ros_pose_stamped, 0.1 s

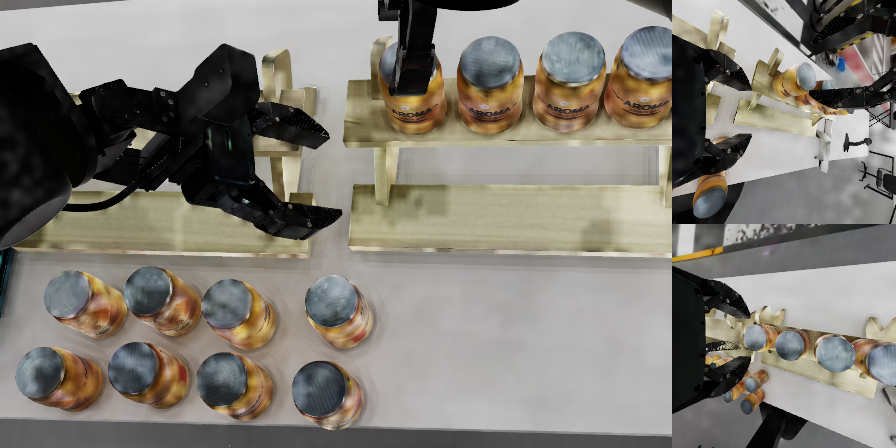R 566 -118 240, -3 24 -97, -99 -13 0, 73. L 478 -39 156, 13 -65 -75, -98 -20 1, 81. Camera 158 -192 853, 35 19 -92, 4 -98 -19
right_pose: {position: {x: 0.5662, y: -0.1176, z: 0.2403}, orientation: {x: -0.745, y: 0.655, z: 0.093, w: 0.081}}
right_gripper: {position: 0.0732}
left_pose: {position: {x: 0.4777, y: -0.0394, z: 0.1559}, orientation: {x: 0.724, y: -0.591, z: 0.272, w: 0.228}}
left_gripper: {position: 0.0814}

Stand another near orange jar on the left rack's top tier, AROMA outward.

right_pose: {position: {x: 0.5626, y: -0.0929, z: 0.2426}, orientation: {x: -0.700, y: 0.696, z: 0.117, w: 0.113}}
left_pose: {position: {x: 0.4493, y: -0.0369, z: 0.1485}, orientation: {x: 0.698, y: -0.650, z: 0.217, w: 0.207}}
left_gripper: {position: 0.0818}
